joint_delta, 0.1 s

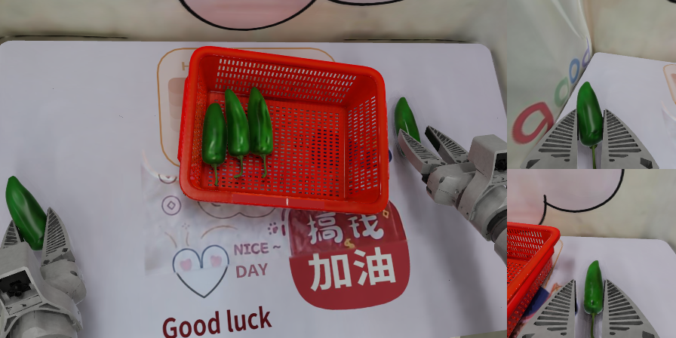R joints -89 -13 16 -128 12 -61 8, 526 -351 61, 77 0 -64, 0 -100 -1, 48. L joints 100 8 -7 -142 -30 60 29, 460 309 67, 74 17 -65, 22 -98 -1, 43. Camera 328 129 799, 23 -21 -95, -17 -97 18

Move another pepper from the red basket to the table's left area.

R500500500500500500500501 L445488490552483552501497
